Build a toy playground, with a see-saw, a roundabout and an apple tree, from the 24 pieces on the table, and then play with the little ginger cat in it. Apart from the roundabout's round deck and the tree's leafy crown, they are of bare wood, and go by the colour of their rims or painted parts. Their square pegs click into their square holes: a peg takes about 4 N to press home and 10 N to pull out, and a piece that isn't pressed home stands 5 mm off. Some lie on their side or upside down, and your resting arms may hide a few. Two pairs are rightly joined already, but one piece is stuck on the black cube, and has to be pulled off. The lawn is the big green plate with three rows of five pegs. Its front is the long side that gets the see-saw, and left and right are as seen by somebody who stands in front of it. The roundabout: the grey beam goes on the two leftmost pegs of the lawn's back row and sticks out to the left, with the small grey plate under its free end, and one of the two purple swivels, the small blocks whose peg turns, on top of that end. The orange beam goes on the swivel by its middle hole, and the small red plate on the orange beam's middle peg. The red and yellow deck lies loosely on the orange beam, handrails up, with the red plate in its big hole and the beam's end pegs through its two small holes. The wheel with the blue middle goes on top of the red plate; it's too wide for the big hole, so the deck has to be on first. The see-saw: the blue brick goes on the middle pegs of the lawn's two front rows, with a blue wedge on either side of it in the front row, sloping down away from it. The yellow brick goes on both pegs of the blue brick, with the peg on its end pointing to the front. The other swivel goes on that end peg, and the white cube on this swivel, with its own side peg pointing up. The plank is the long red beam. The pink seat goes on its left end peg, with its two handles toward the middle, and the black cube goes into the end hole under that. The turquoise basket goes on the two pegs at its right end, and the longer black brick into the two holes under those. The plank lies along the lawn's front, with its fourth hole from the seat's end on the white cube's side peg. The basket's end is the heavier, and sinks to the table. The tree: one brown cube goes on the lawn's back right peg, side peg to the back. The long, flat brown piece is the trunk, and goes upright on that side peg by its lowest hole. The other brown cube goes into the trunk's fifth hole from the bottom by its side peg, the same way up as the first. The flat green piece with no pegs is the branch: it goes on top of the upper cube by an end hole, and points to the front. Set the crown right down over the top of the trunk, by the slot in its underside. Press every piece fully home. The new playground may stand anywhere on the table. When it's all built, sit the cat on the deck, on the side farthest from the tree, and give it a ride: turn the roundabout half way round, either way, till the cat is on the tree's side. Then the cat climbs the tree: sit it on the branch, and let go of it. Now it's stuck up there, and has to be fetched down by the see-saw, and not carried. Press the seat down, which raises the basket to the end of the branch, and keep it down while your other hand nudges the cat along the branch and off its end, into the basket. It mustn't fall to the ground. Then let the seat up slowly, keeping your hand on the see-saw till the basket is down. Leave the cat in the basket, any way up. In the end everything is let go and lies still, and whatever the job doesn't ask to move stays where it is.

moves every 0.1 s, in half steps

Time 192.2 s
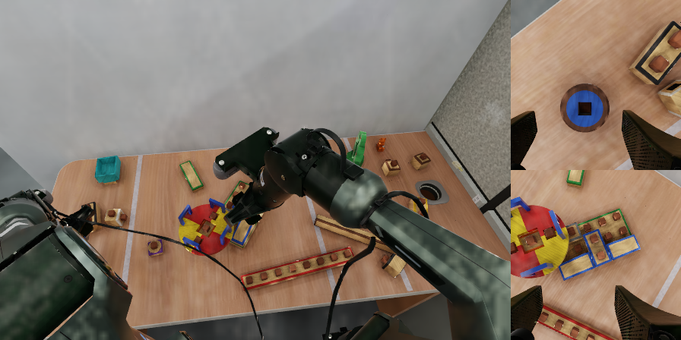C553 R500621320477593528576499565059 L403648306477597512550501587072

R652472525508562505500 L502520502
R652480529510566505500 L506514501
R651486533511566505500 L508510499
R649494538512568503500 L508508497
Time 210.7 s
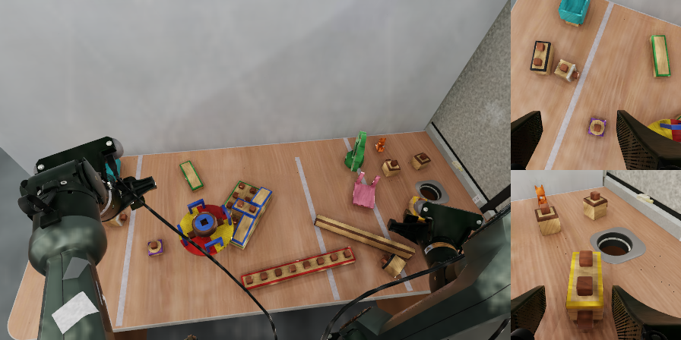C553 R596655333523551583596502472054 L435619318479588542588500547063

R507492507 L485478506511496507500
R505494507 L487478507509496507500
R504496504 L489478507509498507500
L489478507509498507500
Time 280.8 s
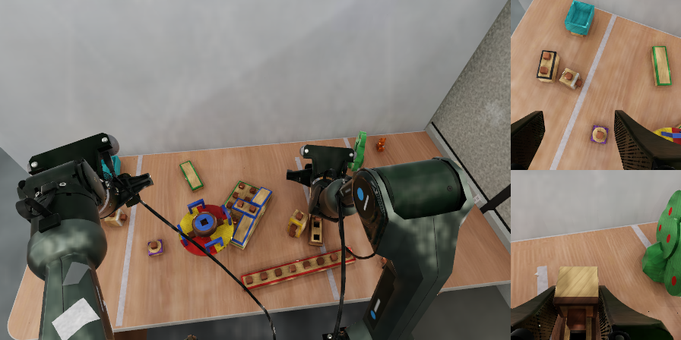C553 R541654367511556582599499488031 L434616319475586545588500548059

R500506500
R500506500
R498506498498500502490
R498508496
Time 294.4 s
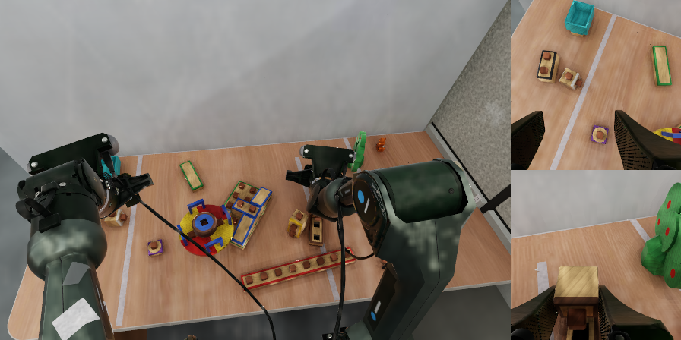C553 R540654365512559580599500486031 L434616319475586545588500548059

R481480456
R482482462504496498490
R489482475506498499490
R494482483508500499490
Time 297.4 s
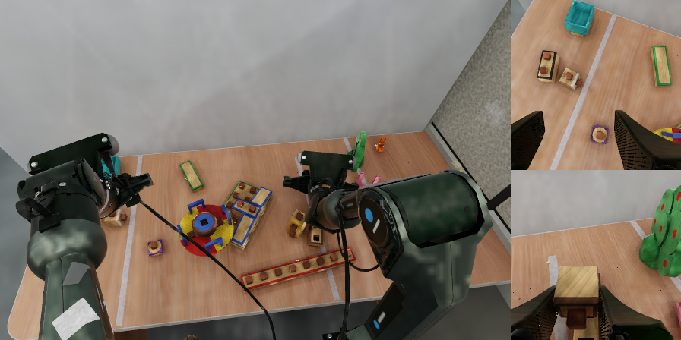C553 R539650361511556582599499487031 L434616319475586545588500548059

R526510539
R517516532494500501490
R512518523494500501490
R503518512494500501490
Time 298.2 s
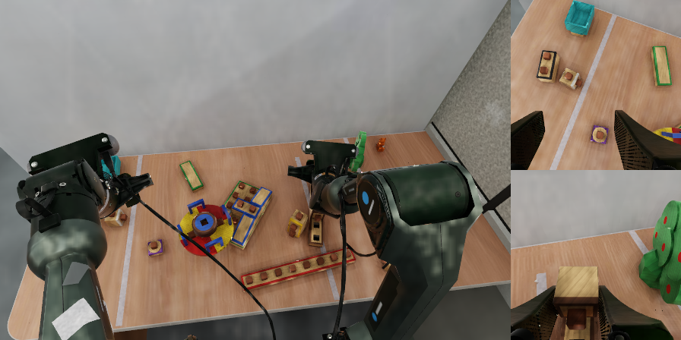C553 R541651368511556582599499487031 L434616319475586545588501548059

R498514496
R498514496
R498514496
R500512496
R500506498
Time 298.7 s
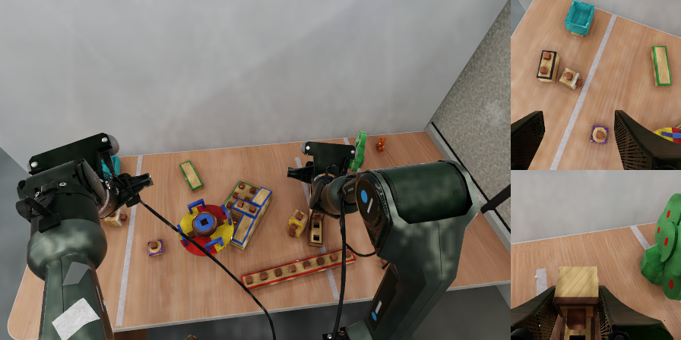C553 R541653368511558581599499488031 L434616319475586545588501548059

hold
hold
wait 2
R500502500
R500502500500502500490
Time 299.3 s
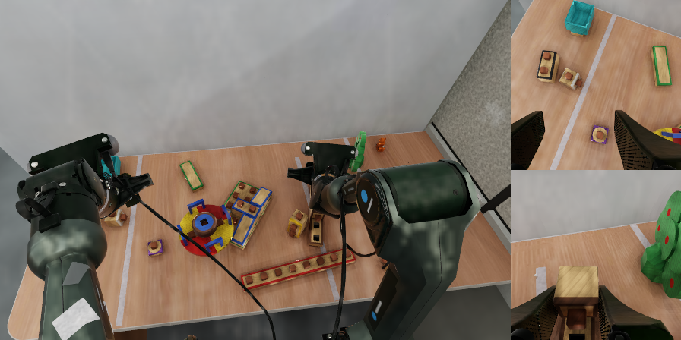C553 R541653368510558581599499488031 L434616319475586545588501548059

R500504500
R498502500
hold
R498500502
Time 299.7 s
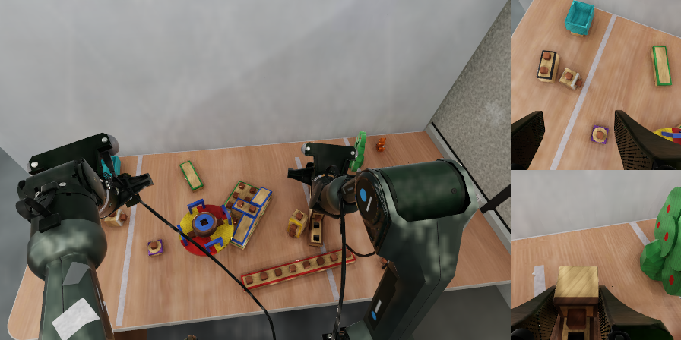C553 R541654367511559580599500487031 L434616319475586545588501548059

hold
hold
hold
hold
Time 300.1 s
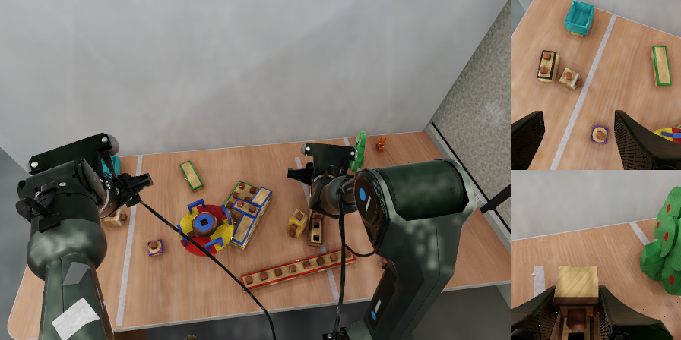C553 R541654368511558580599500486031 L434616319475586545588501548059

hold
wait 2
R498498500
R496498500
hold
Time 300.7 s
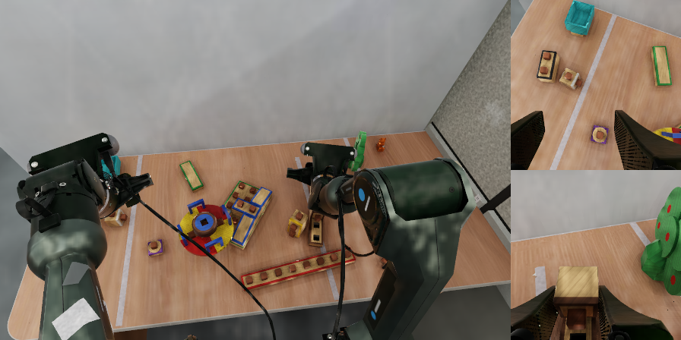C553 R541654368511558580599500486031 L434616319475586545588501548059

hold
hold
hold
R500500500
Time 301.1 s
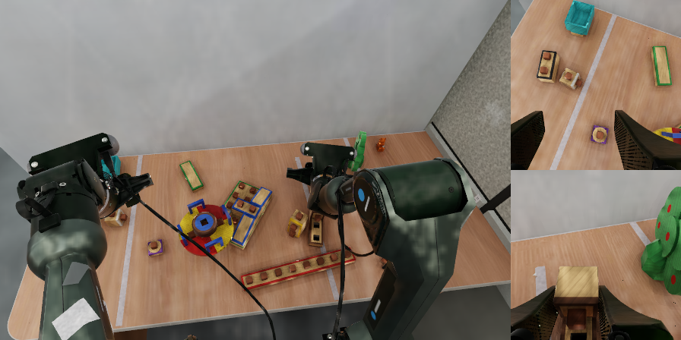C553 R541654368511558580599500486031 L434616319475586545588501548059

R500502500
hold
R500504500
R500506498
R500508498
R498510496498498500490
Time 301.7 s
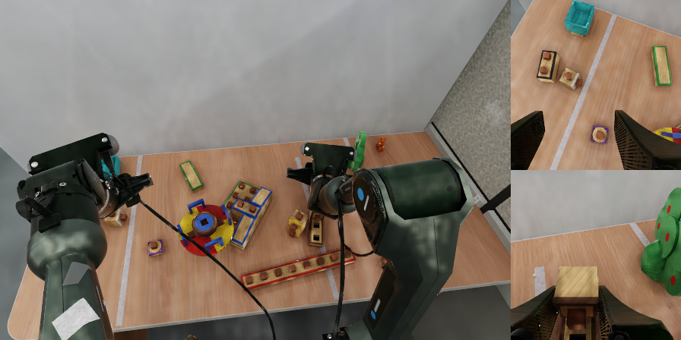C553 R541654368512558581599499486031 L434616319475586545588501548059

R497512492496498502490
R499512492
R499512492
R499512492
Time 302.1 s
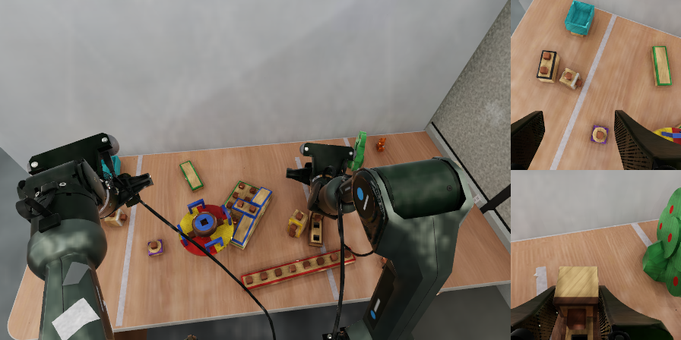C553 R541654368511558581599499487031 L434616319475586545588501548059

R499512492
R499512492
R499510492
R499510492
R499510492
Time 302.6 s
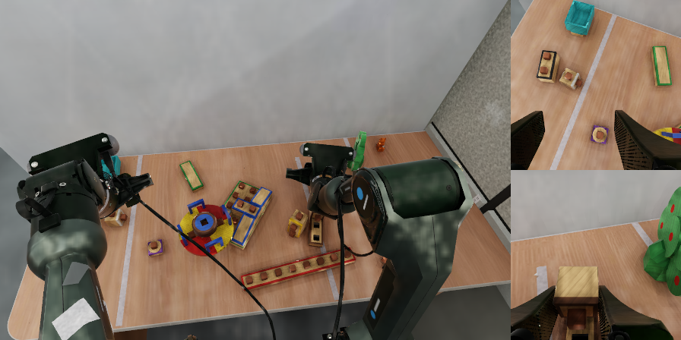C553 R541654368511558581599500487031 L434616319475586545588501548059

R499510492
R499508494
R501508494
R501508494
R499508494
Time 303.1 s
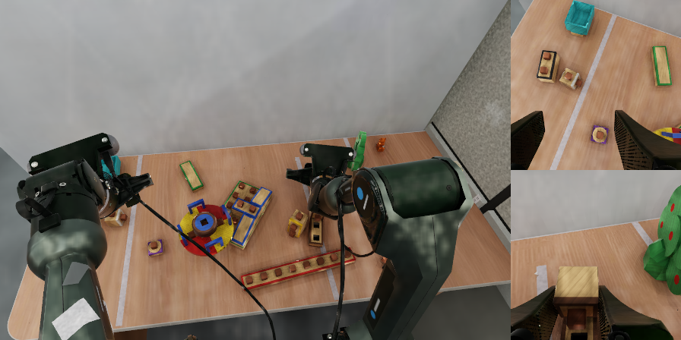C553 R540655367511559580599500487031 L434616319475586545588501548059

R498506496
R500496502
R502496504
R502496504
R500496504
R500496504
R500496504
R500496502
R500496502
R500498502
R500498502
R500504502
R500510500498500500490
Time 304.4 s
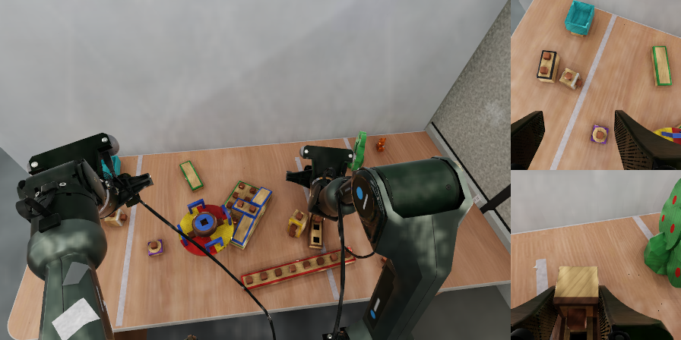C553 R540655367510560580599500487031 L434616319475586545588501548059

R500516500
R500520498
R500526496
R500530496496500500490
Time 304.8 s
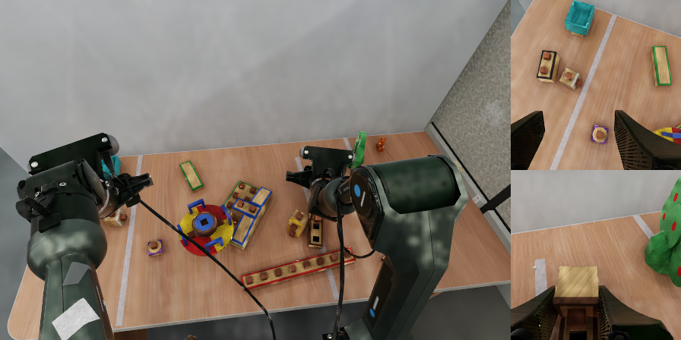C553 R540656367511559580599500487031 L434616319475586545588501548059

R499532492
R499536490492500499490
R500534486492498499490
R502534484490498499490
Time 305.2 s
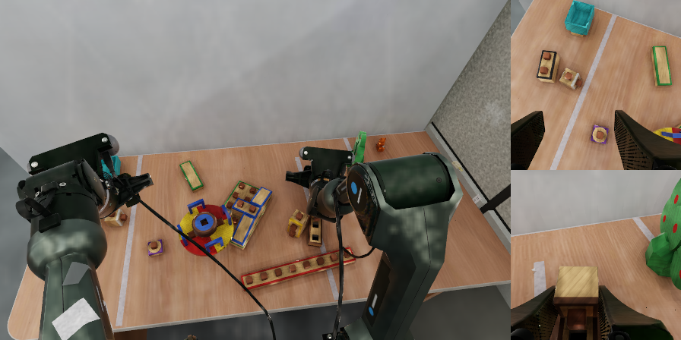C553 R541657368511557581599500487031 L434616319475586545588501548059

R500534486490498501490
R499534488488500501490
R499534488488500501490
R499534490488500501490
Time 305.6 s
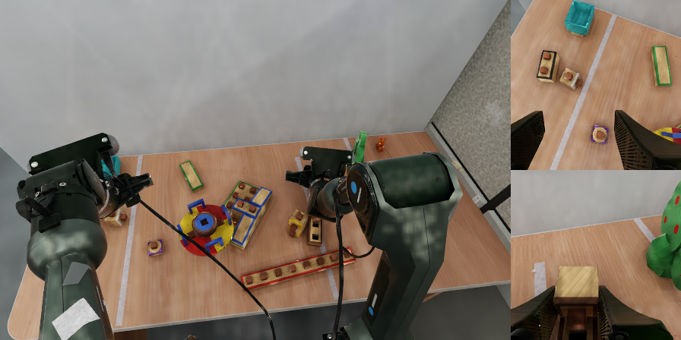C553 R540657368511557581599500487031 L434616319475586545588501548059

R498534486488498501490
R496534483488500501490
R498534480488500501490
R500534478488500501490
R500534480488500501490
R502534482488500501490
R502524484492500499490
R501514488494500499490
R501506492498500498490
R502496496500500498490
R503498494
R503498494
R503498494
R503500494
R503500494
R503498494
R502498496
R502498496
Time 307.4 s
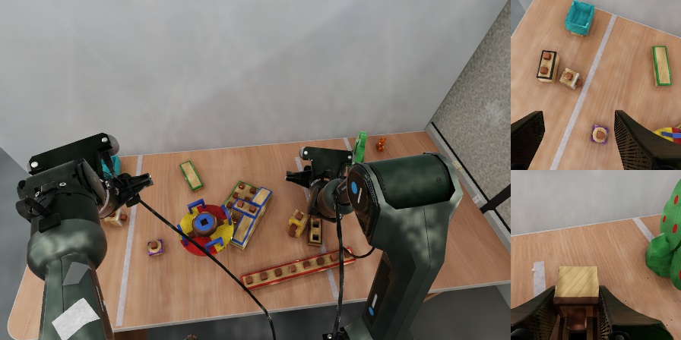C553 R541657368511557581599500487031 L434616319475586545588501548059

hold
hold
hold
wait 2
R500484502
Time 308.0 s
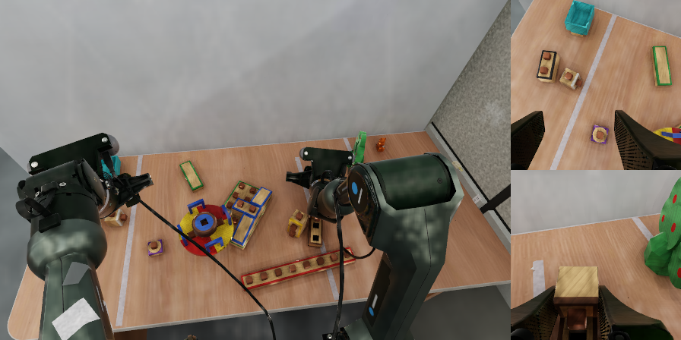C553 R541657367511558581599499487031 L434616319475586545588501548059

R500468500
R500438500
R502416502
R499382506510500503490
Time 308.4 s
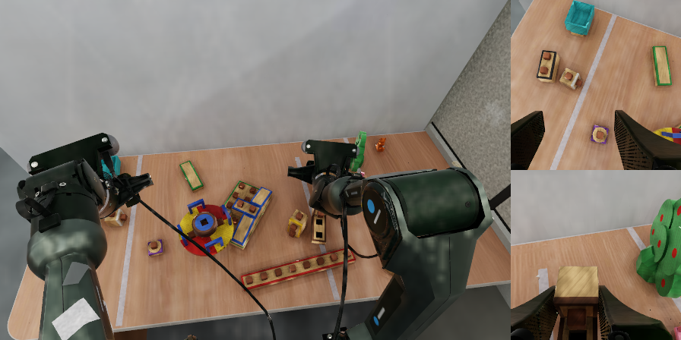C553 R541648366511558581599499487031 L434616319475586545588501548059

R499354512518500504490
R478374518517506530490
R459406524512510556490
R441452524502516577490
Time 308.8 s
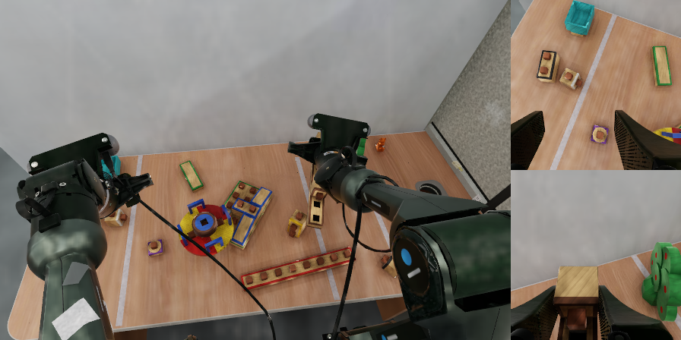C553 R537630368505554584597517484031 L434616319475586545588501548059

R431478521493518586490
R432494519484522587490
R430502516479524586490
R430510514473524582490
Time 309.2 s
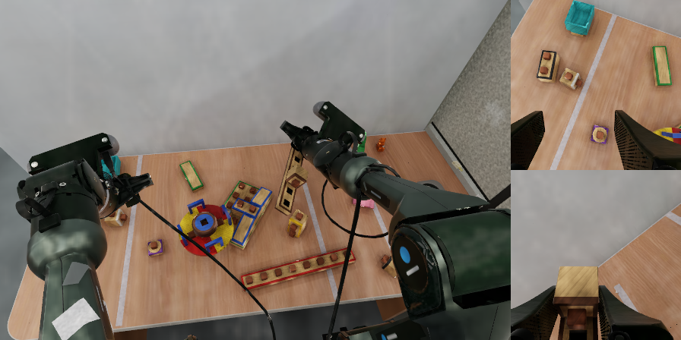C553 R527630370489560579577556469031 L434616319475586545588501548059

R432514511467526581490
R433514507463528578490
R433516503457532578490
R438518497454532571490
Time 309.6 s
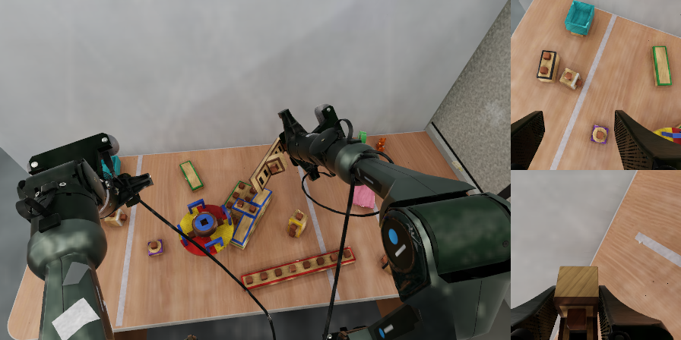C553 R517633370474567569541573445031 L434616319475586545588501548059

R440520495450532567490
R441518490447534563490
R443516488445536560490
R448516482442538556490
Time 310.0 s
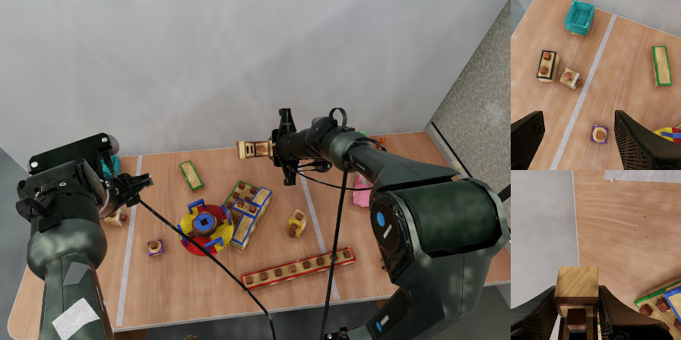C553 R508636367462574555503561421031 L434616319475586545588501548059

R450516480438538552490
R450518474434540547490
R453520471433542543490
R451526469436540535490
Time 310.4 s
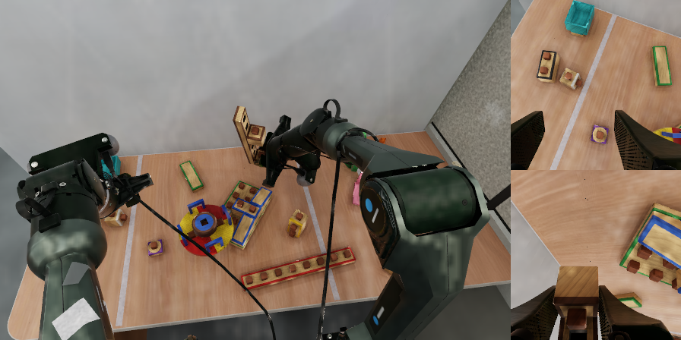C553 R501640363453580538471527408031 L434616319475586545588501548059

R451530467438536529490
R453540471456524519490
R455548473473516511490
R462544482487508507490
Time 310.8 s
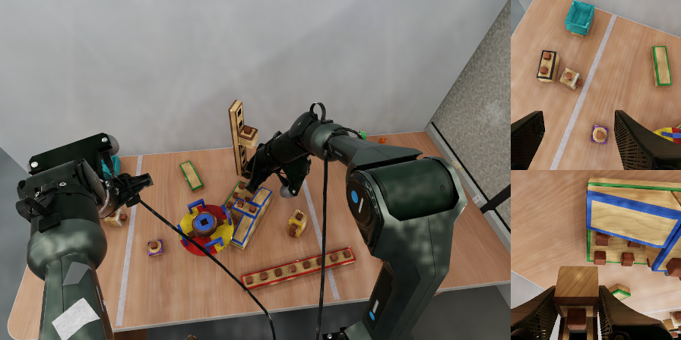C553 R494646357449582526459503409031 L434616319475586545588501548059

R469540487494506503490
R480528496496504502490
R488520499
R492512501
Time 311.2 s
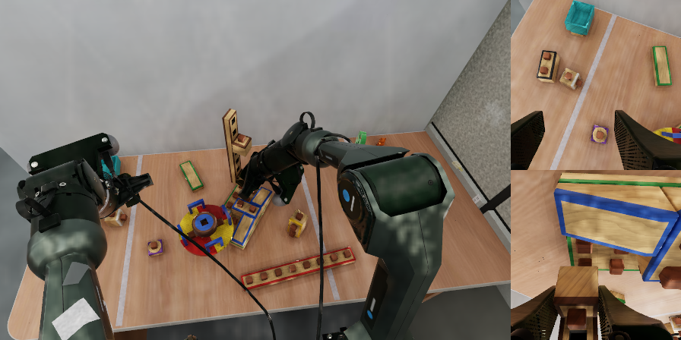C553 R491650356449582525457500410031 L434616319475586545588501548059

R496508502
R496506502
R498506502
R498506502
R498506502
R498504502
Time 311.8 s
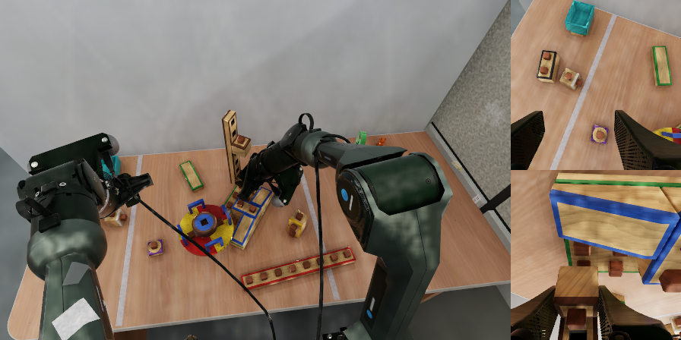C553 R490651356449582524457500410031 L434616319475586545588501548059

hold
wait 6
R496500504
R492500503502502500490
R492500503
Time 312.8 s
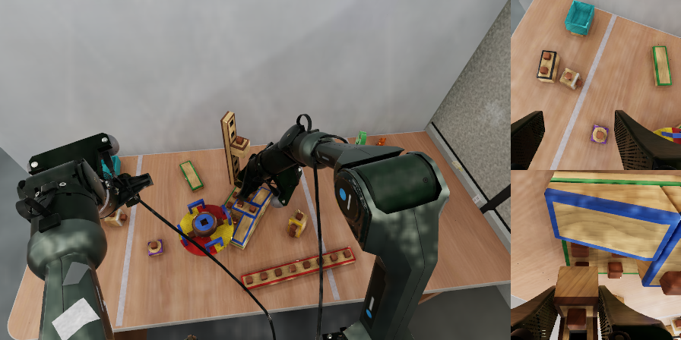C553 R490652356449582525457500410031 L434616319475586545588501548059

R494500503
hold
R498502500
hold
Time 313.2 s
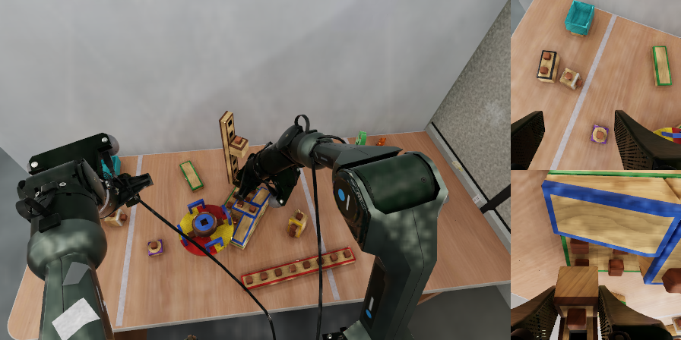C553 R489652356449582526456501410031 L434616319475586545588501548059

hold
hold
hold
hold
R500502496
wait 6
R500502500
R500504502
R500506502
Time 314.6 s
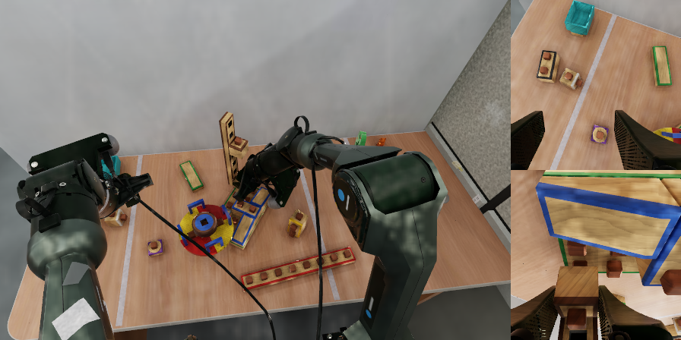C553 R489652356449582526455500410031 L434616319475586545588501548059

R500506500
R502508498
R502508498
R502510496498500498490
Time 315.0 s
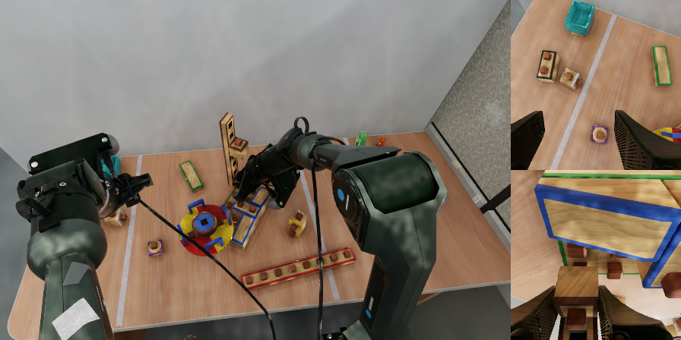C553 R489653356449582526455500410031 L434616319475586545588501548059

R502512496
R502512496
R502510496
R502508496
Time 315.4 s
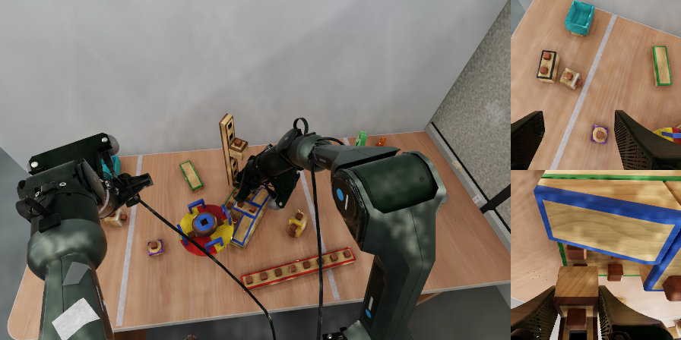C553 R489653356449582526455501411031 L434616319475586545588501548059

R502508496
R502508496
R502506496
R502504496
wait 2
R502508496498498500490
R502514496
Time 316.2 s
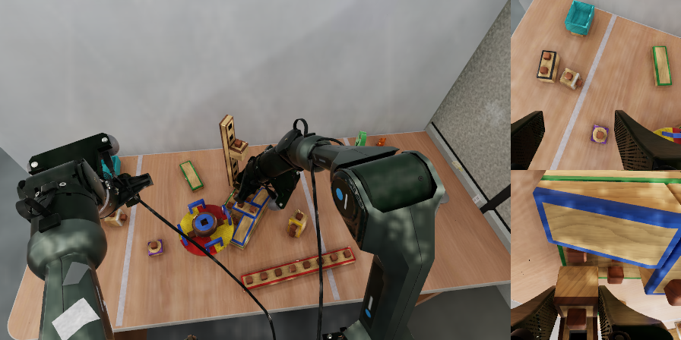C553 R489654355450582526455501411031 L434616319475586545588501548059

R503520494
R503526494496498500490
R503530492
R503534492494500497490
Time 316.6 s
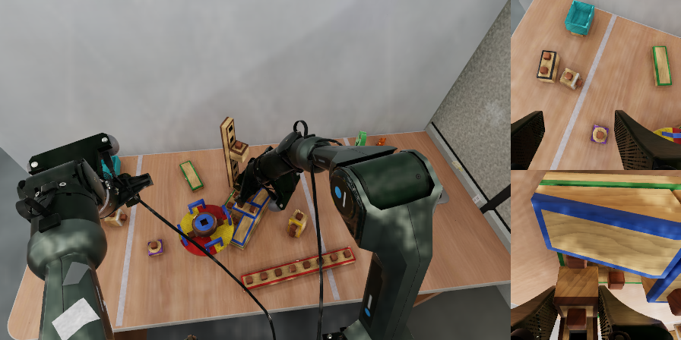C553 R489655355449582526456501410031 L434616319475586545588501548059

R503528492
R505526490494498497490
R505526492494498497490
R503526494494498497490
R500518496
R500510498498500498490
R500502500
R500494502500500500490
R502496502
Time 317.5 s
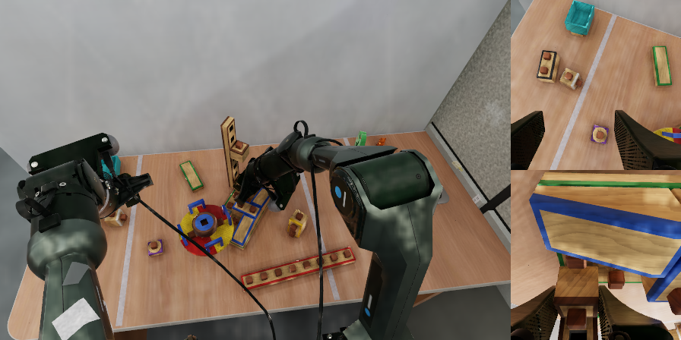C553 R489655355449582526455500411031 L434616319475586545588501548059

hold
hold
hold
hold
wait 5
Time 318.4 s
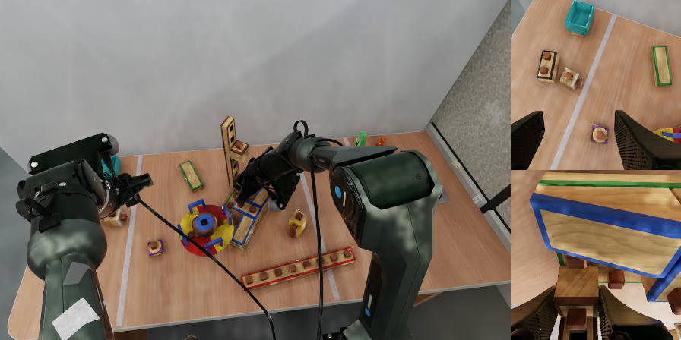C553 R489655355449582526455500411031 L434616319475586545588501548059

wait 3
R498498500500500502519 L502508500501492494500
R498498500500500502519 L506516503499484490500
R506486497500500500516 L510532503496470479500
R515474490 L516546504491460473500
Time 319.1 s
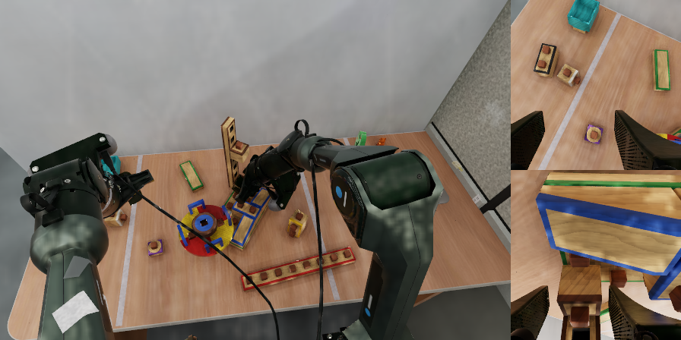C553 R489654355449582525456500410049 L434619319476588542582495557059

R539458490506496497500 L522564500488444466500
R565448495513494491500 L528576497484430462500
R604448505526482479500 L531580495482418466495
R633450513540472466500 L531582489479412470495
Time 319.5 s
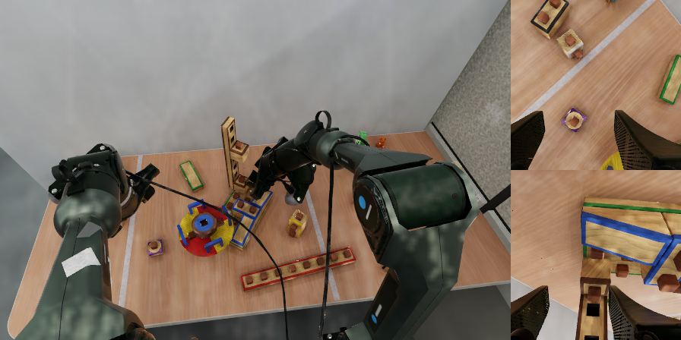C553 R500645355451582529461509408049 L438630320480595526553488584058

R652454511545464457500 L530580485480408478500
R656456507546460451500 L528576481479408486500
R655458495540460448506 L526568481483414494500
R657458485536460444506 L522564478484420498500
